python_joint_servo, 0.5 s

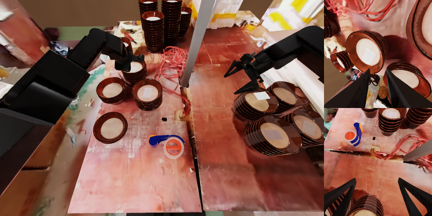R joints -59 48 56 -63 -31 89 15, 556 -284 229, -9 60 -79, 99 14 0, 99. L joints 56 -24 -43 61 6 -65 -54, 712 215 189, 41 0 -91, -91 -1 -41, 38. Torso joints 20. Base. Camera 217 28 599, 50 0 -87, 0 -100 0
right.servo_j([-1.038, 0.841, 0.983, -1.091, -0.535, 1.558, 0.265])
right.gripper.move(0.099)
left.servo_j([0.973, -0.425, -0.748, 1.061, 0.098, -1.129, -0.935])
left.gripper.move(0.038)
torso.move(0.020)
base.move(0.000, 0.000, 0.000)

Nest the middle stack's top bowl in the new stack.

left.servo_j([0.947, -0.416, -0.769, 1.053, 0.054, -1.096, -0.886])
